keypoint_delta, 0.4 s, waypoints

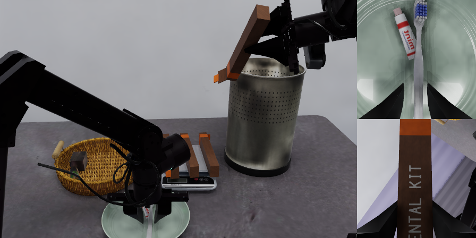R 143 136 655, -93 26 27, -7 59 -81, 35. L -67 513 565, -3 97 23, 100 3 2, 25. Camera 545, 0 42 91, 100 0 0

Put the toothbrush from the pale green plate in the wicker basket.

R540496541508486515492468520 L500510502505499499496499499
